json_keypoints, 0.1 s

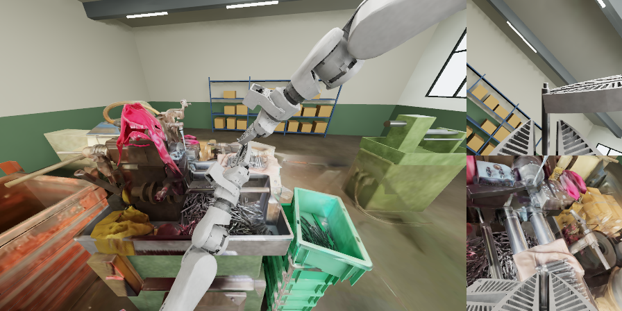R 553 -7 180, 54 48 -70, 84 -34 42, 8. L 558 -24 147, 84 -34 42, -54 -60 59, 24. Base. Camera 57 24 359, 89 1 -45, 1 -100 0
{"right": {"points": [488.2, -63.8, 263.1, 541.3, -2.1, 173.8, 564.6, -11.5, 185.5]}, "left": {"points": [457.7, 16.6, 95.5, 546.4, -37.4, 159.6, 570.4, -10.7, 133.5]}, "base": [0.0, 0.0, 0.000]}

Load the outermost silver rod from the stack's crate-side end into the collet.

{"right": {"points": [488.4, -63.9, 263.1, 544.7, -3.6, 175.4, 561.5, -10.3, 183.8]}, "left": {"points": [457.6, 16.6, 95.5, 552.8, -30.1, 152.4, 563.7, -18.1, 140.7]}}
